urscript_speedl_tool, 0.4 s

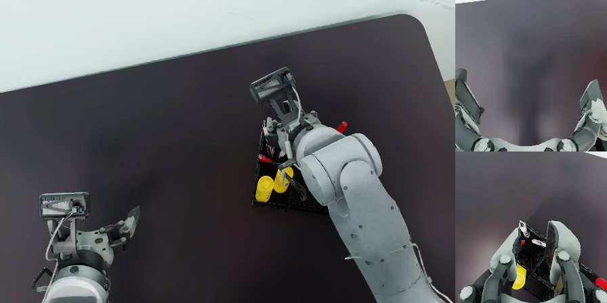R 95 984 354, -29 75 59, 88 -3 47, 29. L -217 946 176, -2 58 81, 100 -3 5, 121. Camera 1164, 0 96 28, 100 0 0

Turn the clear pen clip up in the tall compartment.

speedl(in_tool([0.022, -0.022, 0.026, 0.02, -0.05, -0.01]), a=5) # right
rq_move(196) # right
speedl(in_tool([0.000, 0.000, 0.000, 0.00, 0.00, 0.00]), a=5) # left
rq_move(0) # left
